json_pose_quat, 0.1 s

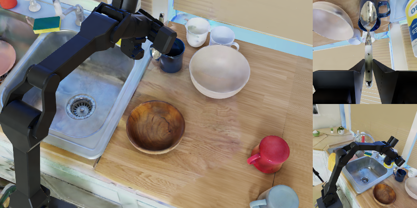R 562 -123 247, 74 -32 -59, 39 92 -2, 11. Camera -33 -339 898, 47 18 -86, 36 -93 0
{"arm": {"position": [0.562, -0.123, 0.247], "rotation": [0.444, 0.171, 0.874, -0.098], "gripper": 0.011}}

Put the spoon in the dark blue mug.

{"arm": {"gripper": 0.000}}
